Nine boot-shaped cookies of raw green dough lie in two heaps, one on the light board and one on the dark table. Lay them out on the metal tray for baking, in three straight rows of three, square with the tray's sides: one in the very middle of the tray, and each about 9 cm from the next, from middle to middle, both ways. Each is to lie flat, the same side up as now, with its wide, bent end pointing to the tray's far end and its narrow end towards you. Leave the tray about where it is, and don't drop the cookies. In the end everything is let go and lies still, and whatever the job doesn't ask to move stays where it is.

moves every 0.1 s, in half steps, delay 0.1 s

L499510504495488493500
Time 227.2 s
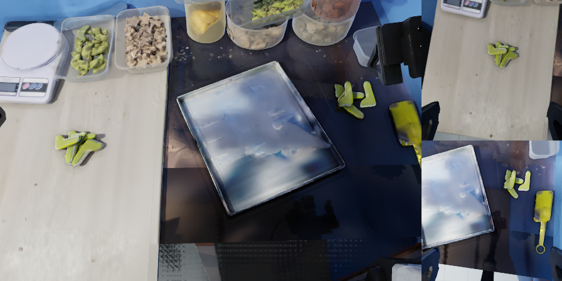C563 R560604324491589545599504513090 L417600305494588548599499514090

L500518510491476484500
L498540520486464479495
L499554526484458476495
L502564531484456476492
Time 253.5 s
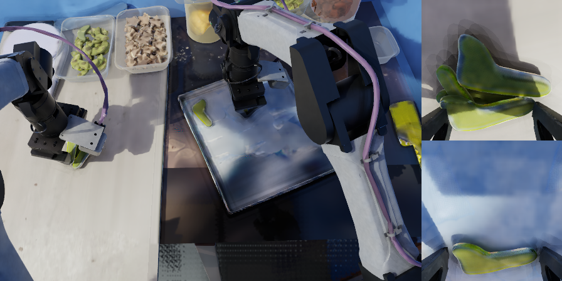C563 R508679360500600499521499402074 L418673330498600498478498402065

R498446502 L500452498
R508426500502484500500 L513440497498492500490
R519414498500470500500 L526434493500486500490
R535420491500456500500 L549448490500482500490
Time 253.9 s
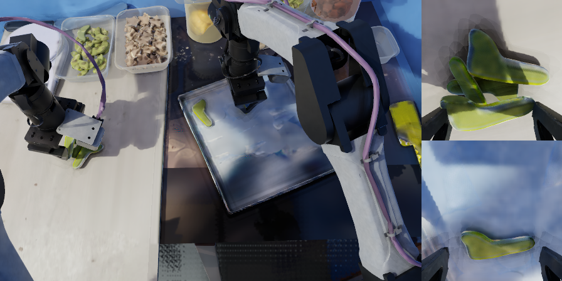C563 R508675360501600498527498404074 L419669331498600497479497402065

R546418493504450501500 L563456491502478500490
R557432493505446503493 L570466496504476501490
R559450490504444503493 L572472497504474501490
R559470490502442500492 L573476495504474499490
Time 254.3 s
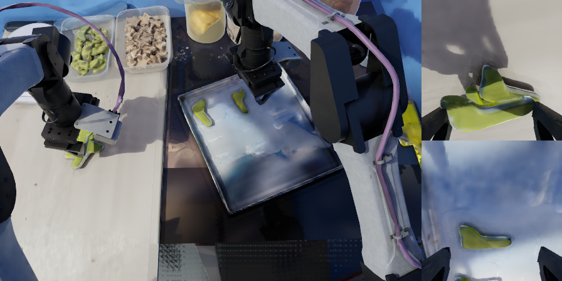C563 R518667359501600497551497414067 L431666331498600496486496401065

R557480491504442501500 L573476493504474499490
R554480495505440503494 L575478493504472499490
R553472501509440504500 L575478493504472499490
R552468507511440506494 L575478493504472499490
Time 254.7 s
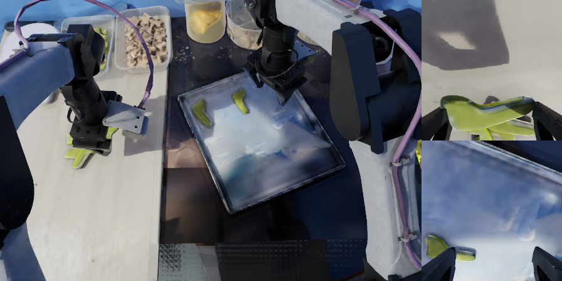C563 R527668356502600494570495429061 L442666331497600496493496400065

R552470507511440506500 L575478495504472499490
R552472505511440504494 L574478497504472499490
R551474502511440504500 L575478501504472499490
R551476502511440504494 L575482503504472499490
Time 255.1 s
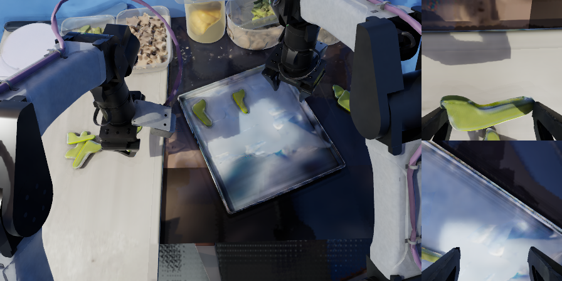C563 R536667355501600494587496451053 L455665330497600497501497400065

R550474504511440504500 L573490501502472498490
R552474505511440504494 L572498499498470500490
R553476503511440504500 L572502497498470500490
R553476503511438504494 L574500497498470500490
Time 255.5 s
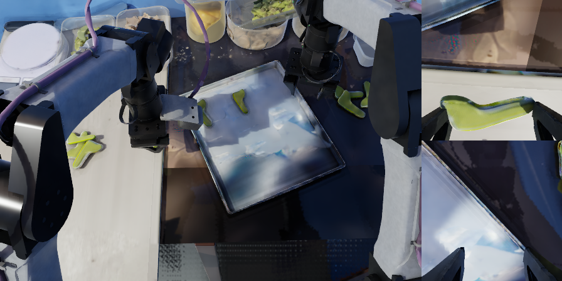C563 R546667354500600494598499479045 L469664331498600498512498401065

R553476503512438502500 L574498497498470500490
R553476503512438502494 L574498499498470500490
R553476503512440502500 L572500497498470500490
R554476503510440502494 L571500494498470500490
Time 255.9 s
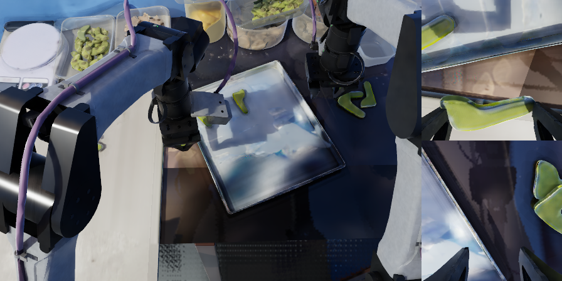C563 R555667353500600495600500504039 L481664331498600498520498402065

R551478502510442502500 L567500493498470502490
R535478501510456502500 L548498496500476502490
R531478500510458502500 L537508498500476502490
R528476502510460502500 L527514495498476502490
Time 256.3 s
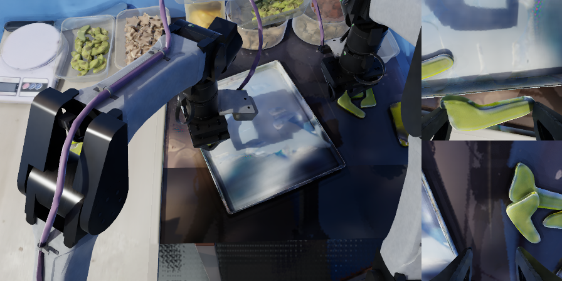C563 R563667353501600495596501529035 L491664331498600497530498405065

R530476502510462502500 L527516499500476502490
R524478503510474502500 L518512500500482500490
R520480502510474502500 L514510501500484500490
R514484503509474504500 L511508504502484500490
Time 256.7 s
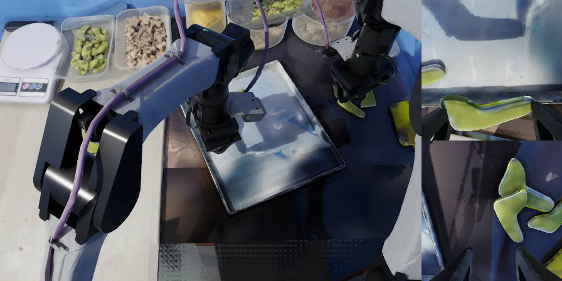C563 R567667353501600495591502542035 L494666331498600496537497407065

R514484503509472504500 L511512504502484500490
R516484503510474502500 L514514503502484500490
R511484504510480502500 L512510502502488498490
R509486504510474502500 L509504506504490499490
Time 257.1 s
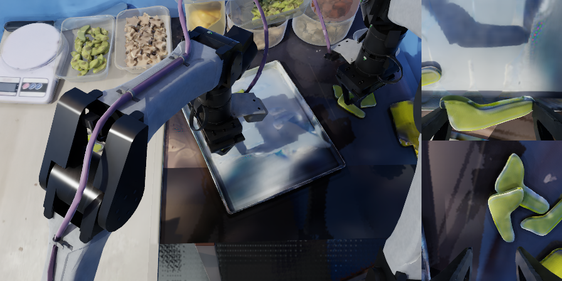C563 R569668352501600495586502552035 L495668330497600495541496409065

R509486504509466504500 L507502508504492499490
R509486504509468504500 L507502508504494499490
R505484503510478502500 L507502508504494499490
R501484504510488502500 L507502508504496499490
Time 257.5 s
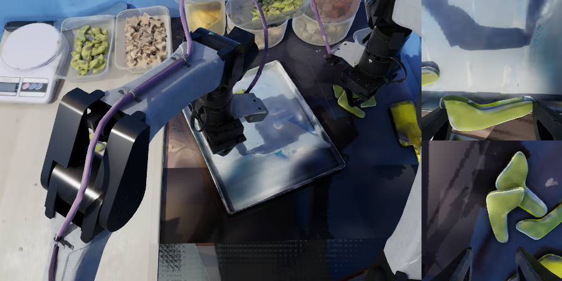C563 R571668353501600495577502563035 L495668330497600495543497410065

R497482504508494502500 L505500507
R497480505510496502500 L503500505
R497480505508498502500
R497482505508500502500
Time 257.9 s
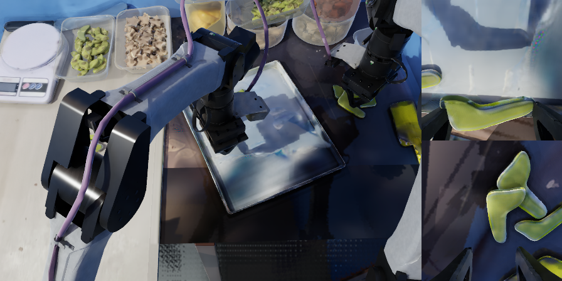C563 R571668353501600497575501566035 L496668331498600496544497410065

R497488504
R498496502
hold
hold
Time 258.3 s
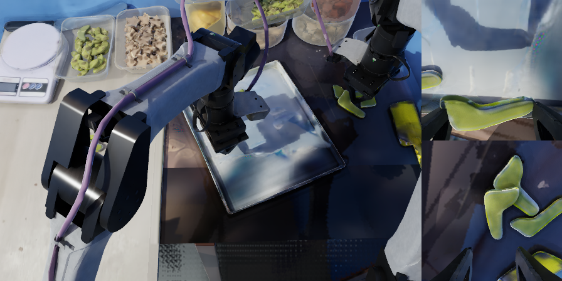C563 R571666353501600499575500566035 L496668331498600497544498410065

hold
hold
hold
hold
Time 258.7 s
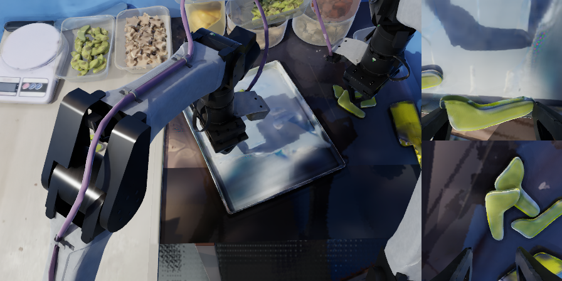C563 R571666353500600499575500566035 L496668331498600497544498410065

R500524500500496500500 L498516500500504500490
R500542500498492500500 L496526497500506500490
R500546502498490500500 L497532495500508500490
R500546508500488500500 L495534493498510502490
R500550508498486500500 L498528498500510500490
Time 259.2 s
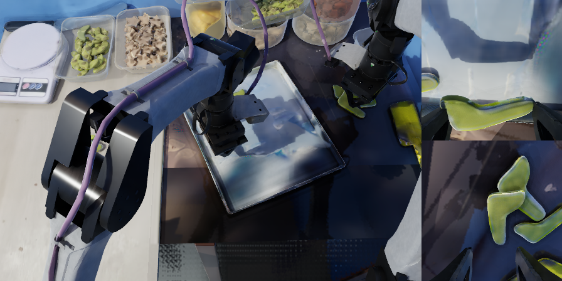C563 R571669354500600501574499568035 L496671330498600497543498410065

R499554504496486501500 L498526498500510500490
R498548502496488501500 L497522495500510500490
R498542500496492501500 L496522497500508500490
R498540500496494499500 L498524498498506500490
